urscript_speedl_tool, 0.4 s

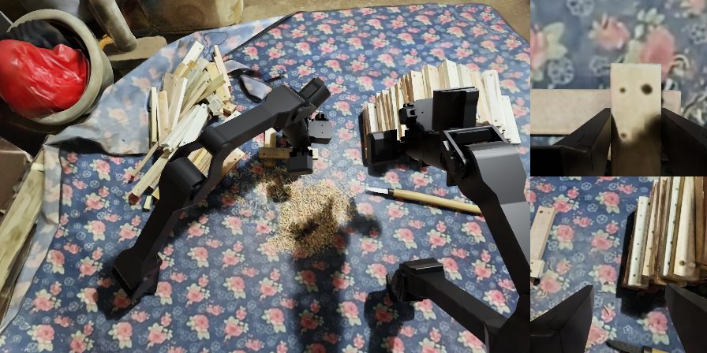R 276 579 323, -9 79 61, 99 0 14, 45. L 98 751 378, 30 95 -1, -3 0 -100, 26. Camera 781, -1 93 38, 100 1 0

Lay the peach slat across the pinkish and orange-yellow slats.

speedl(in_tool([0.000, 0.000, 0.000, 0.00, 0.00, 0.00]), a=5) # right
rq_move(122) # right
speedl(in_tool([-0.003, 0.000, 0.005, -0.01, 0.00, 0.01]), a=5) # left
rq_move(121) # left
